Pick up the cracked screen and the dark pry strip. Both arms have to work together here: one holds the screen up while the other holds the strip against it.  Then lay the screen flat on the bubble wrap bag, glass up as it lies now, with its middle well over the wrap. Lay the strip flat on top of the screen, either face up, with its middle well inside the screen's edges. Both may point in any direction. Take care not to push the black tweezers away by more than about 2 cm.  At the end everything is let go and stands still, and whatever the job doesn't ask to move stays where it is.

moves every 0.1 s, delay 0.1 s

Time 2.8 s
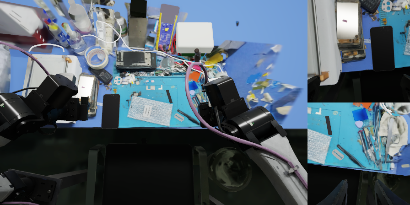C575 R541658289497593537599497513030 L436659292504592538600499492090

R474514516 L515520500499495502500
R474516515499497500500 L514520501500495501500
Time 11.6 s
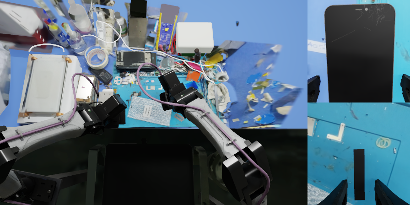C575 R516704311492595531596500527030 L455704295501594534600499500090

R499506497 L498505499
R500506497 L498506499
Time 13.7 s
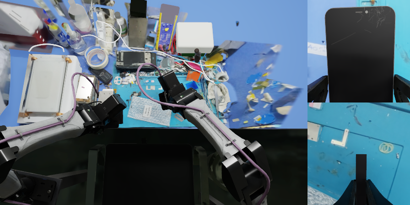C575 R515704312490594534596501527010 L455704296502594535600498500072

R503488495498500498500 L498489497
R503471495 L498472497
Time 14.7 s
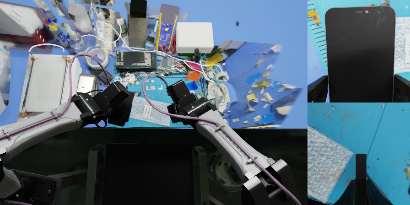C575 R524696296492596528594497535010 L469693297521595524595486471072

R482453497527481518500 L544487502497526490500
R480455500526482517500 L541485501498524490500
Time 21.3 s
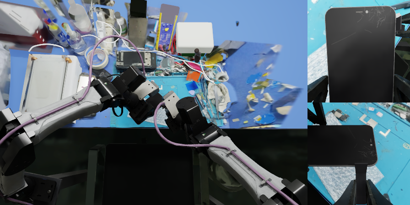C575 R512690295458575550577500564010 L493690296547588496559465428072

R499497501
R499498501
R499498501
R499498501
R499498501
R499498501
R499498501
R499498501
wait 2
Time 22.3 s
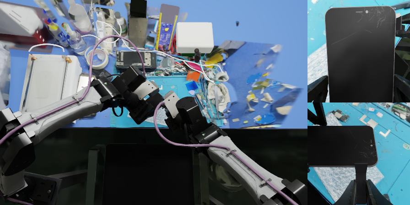C575 R512689296458575550577500564010 L493690296547588496559465428072

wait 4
R506496493495500496500 L500504499502500502500
R512494485490500492500 L500508499504500504500
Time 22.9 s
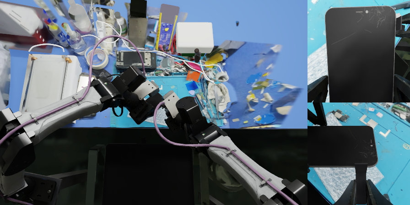C575 R512689295458576550577501564010 L493690296547588496559465428072

R519496477485500488500 L499514500508499507500
R524500470483500485500 L499520500512499510500
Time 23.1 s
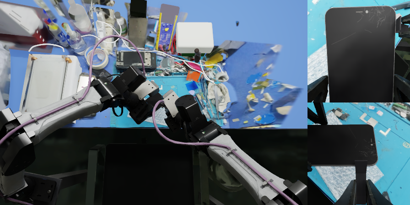C575 R512688295460579547577501564010 L493690296547588497560466427072

R523502471485500487500 L498520499511500510500
R519501476489500490500 L495525501512499512500
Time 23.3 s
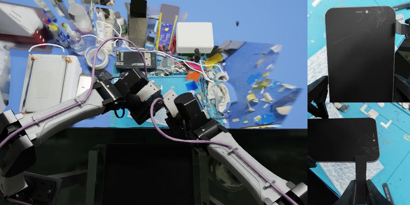C575 R514688293464584541577502564010 L494690295545589501560471425072

R515499483494500493500 L491530504512498513500
R511496488497500495500 L490530505511497512500
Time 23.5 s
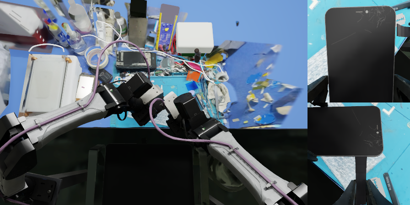C575 R516690290467587537577502563010 L495691295542590505560476423072

R509493492499500497500 L489530503510498513500
R508492494 L489528502510498512500
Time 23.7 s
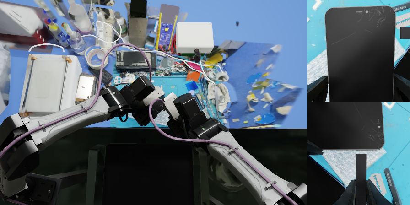C575 R516690289469588535577502563010 L495693295539592510561482423072

R507493495 L489527503510498512500
R505496497 L489526503509498511500
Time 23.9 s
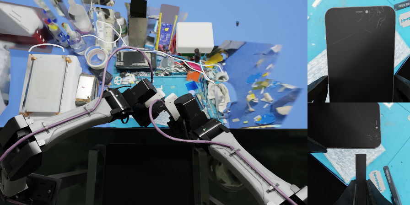C575 R517689288469588535577502564010 L495695295536592513561487422072

R504502497 L489526502506498510500
R504506497 L488527502504498508500
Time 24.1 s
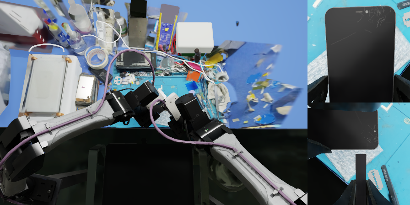C575 R517687288469588536577501564010 L495696295534593516562491422072

R503506498 L488526502503498507500
R502505498 L488522501503499506500
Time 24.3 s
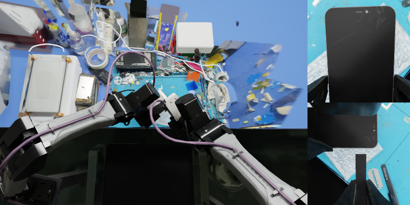C575 R517687288470588536577501564010 L495698296533593518562493422072

R501503499 L489519501502499506500
R500502500 L490517500502499506500
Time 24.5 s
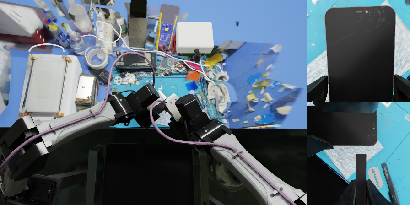C575 R518688288470589535577501564010 L495699296532593518562493422072

L490516500502499506500
L490516500502499506500
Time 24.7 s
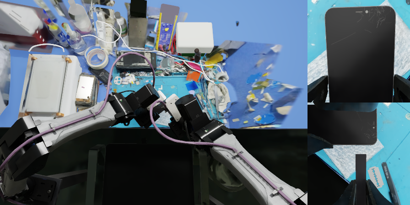C575 R518688287470589535577501564010 L495699296532593518562494422072

L490515499501499505500
L493511499500499504500
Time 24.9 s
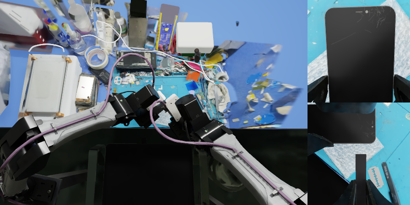C575 R518688287470589535577501564010 L494701296530593519563496422072

L497505500
L498502500
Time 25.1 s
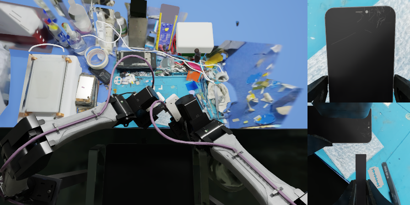C575 R518688287470589535577501564010 L493703296528594520563497422072

L498502500
L498502500
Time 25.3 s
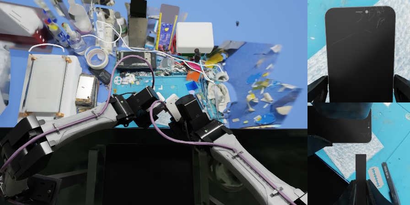C575 R518688287470589535577501564010 L493703296528594520563498422072

L498502500
L498502500
L499502500
L499502500
L499502500
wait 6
L499501499500500501519
L499501500500500500519
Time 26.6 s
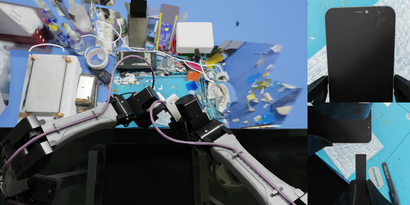C575 R518688287470589535577501564010 L493703296528594520563498422075

L498501501500500501512
L496501504
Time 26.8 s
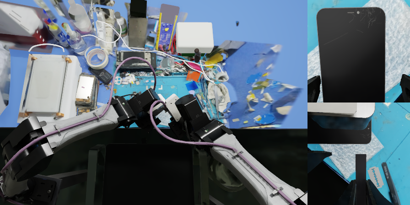C575 R518688287470589535577501564010 L494703294528594519562498421089

L496501504
L496501504
L496492503
L496483503
R496500502 L488471504
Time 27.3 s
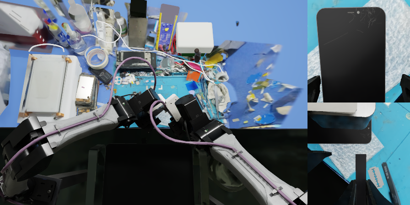C575 R518688287470589535577501564010 L494703294528594519562498421089

R491500503499500499500 L483459505
R488499505 L481447504
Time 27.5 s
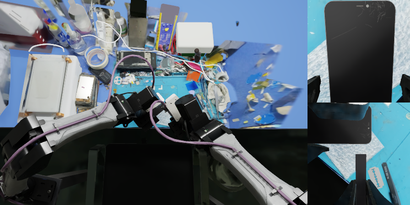C575 R518688288470589535577501564010 L491703295525595518563498422089

R490499503 L487446503503501496500
R488500501497500497500 L485443501504502494500
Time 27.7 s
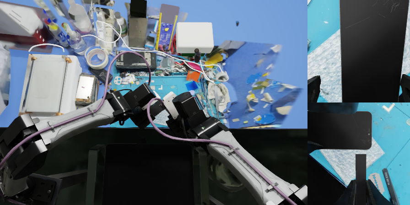C575 R515688290470588536577501564010 L486700297522596517564499423089

R485503502496500496500 L481446499503503494500
R480504504496500496500 L473448498502503495500
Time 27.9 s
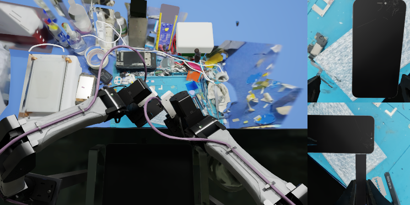C575 R513688291470589535577501564010 L484694298523596518565499424089

R486504499496501496500 L481454500502503494500
R488506498495501496500 L480455500502503494500
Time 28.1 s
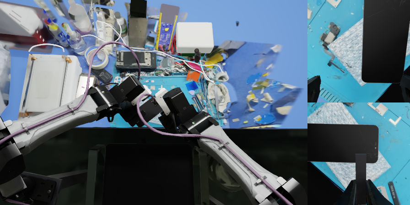C575 R509688293470589534576501565010 L478690299522596519565500424089

R488506500495502495500 L478457498502504494500
R483507503495501495500 L471456496502504494500
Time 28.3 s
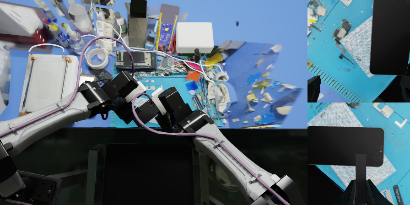C575 R506688293470590533576501565010 L474686300522596519565500424089

R488507500496501496500 L479459497502504494500
R487512499495501495500 L482460497503504493500
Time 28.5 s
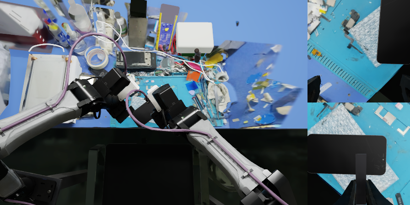C575 R503689295471590532576501565010 L468683300521596519566500425089

R486515499494501495500 L486465496502505493500
R485515501495501495500 L488470494502505494500
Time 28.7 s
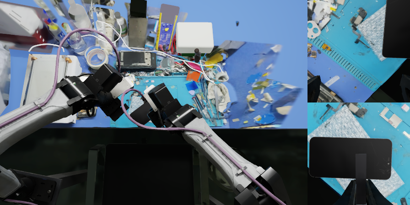C575 R500690296472591531576501565010 L465680301522596519566500425089

R490518497495501495500 L495472495502504494500
R497519494495501495500 L503475494503504494500
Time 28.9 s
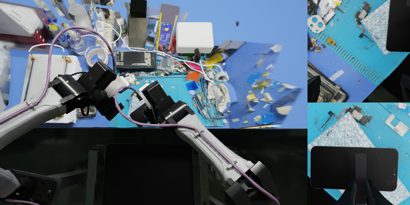C575 R496692297473592530576501565010 L461679301521596518566500425089

R499518496495501495500 L506477492503504493500
R500516497496501496500 L507478493503504493500
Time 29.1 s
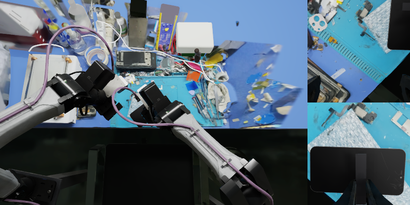C575 R495695297474593528576502565010 L461679301521596518565500424089

R499513497497501496500 L507477494503503493500
R500510495497501496500 L508476495503503493500
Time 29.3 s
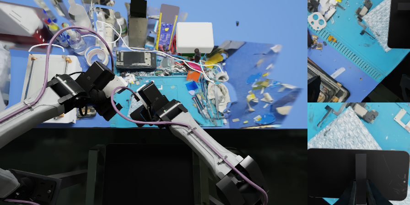C575 R495697297475593527576502565010 L460679301521596518565500424089

R500509496498501497500 L508478496503503493500
R501510495 L506484497502502495500
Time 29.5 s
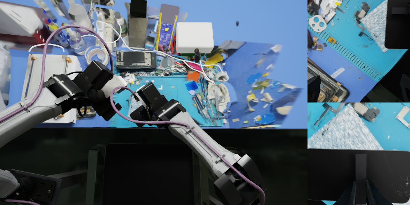C575 R495699297476593526577502564010 L461676300524595519564499423089

R502511495 L504493498501501497500
R503512495 L502500499
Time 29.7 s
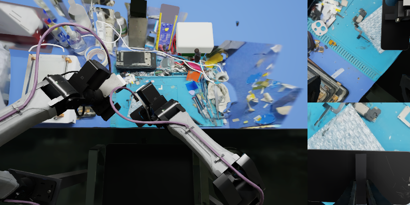C575 R494699297476594526577502564010 L461673300527594520564498423089

R503512495 L502502500
R503511494498500497500 L502501500
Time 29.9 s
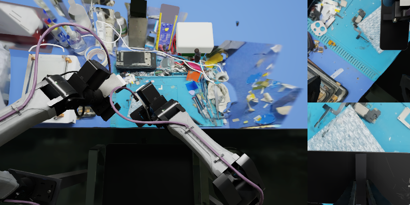C575 R494699297476593527577502564010 L461673300527594519563498423089

R504510494498500497500 L502500501
R504510494498500497500
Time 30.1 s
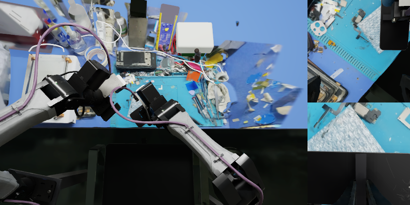C575 R494699298476593526577502564010 L462673300528594520563498423089

R504509494498500497500
R503508494498500497500
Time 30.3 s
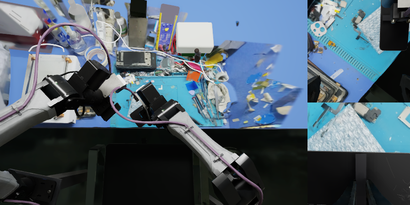C575 R494700297476593526577501564010 L462673300528594520563498423089

R503507495
R502504496
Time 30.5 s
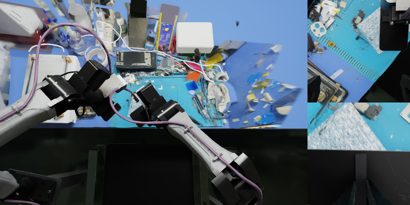C575 R494701297477594526577501564010 L462673300528594520563498423089

R502502497
R502501498
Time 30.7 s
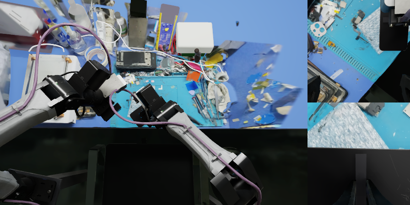C575 R495702296478594525577501564010 L462673300528594520563498423089

hold
hold
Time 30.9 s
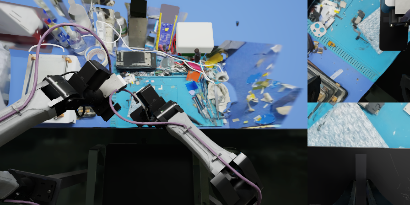C575 R495702296478594525577501564010 L462673300528594520563498423089

hold
R501500499500500500516
R501500499500500500516
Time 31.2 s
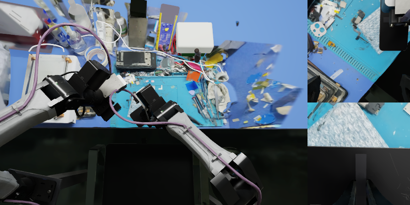C575 R495702296478594525577501564013 L462673300528594520563498423089

R502500500500500500511
R503500501
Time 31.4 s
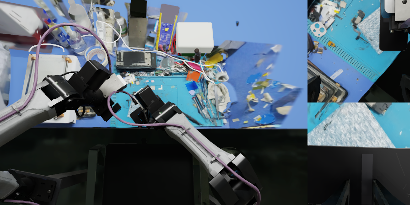C575 R494702295478594525576500565026 L462673300528594520563498423089

R503500501
R503499501
R503490501
R503481501
R506460498
R508440495
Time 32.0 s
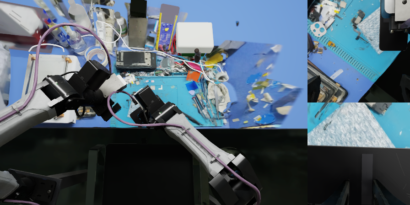C575 R494702295479595524576500565026 L462673300528594520563498423089

R514423488
R507427494505500504500
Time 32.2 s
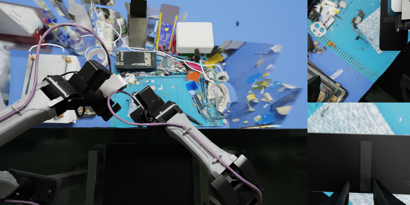C575 R497699292482596520576500565026 L462673300528594520563498423089

R510423489506500505500
R513440486505500504500
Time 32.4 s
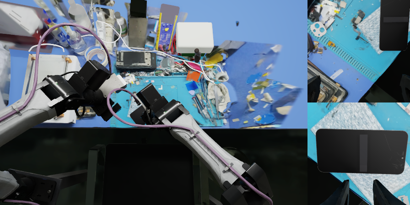C575 R498688291480595523576500565026 L462673300528594520563498423089

R517454481
R511466488
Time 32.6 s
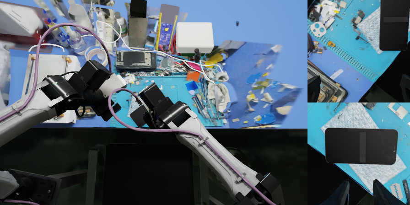C575 R500682288480595523576500565026 L462673300528594520563498423089

R504473496503500502500
R500478502504500503500
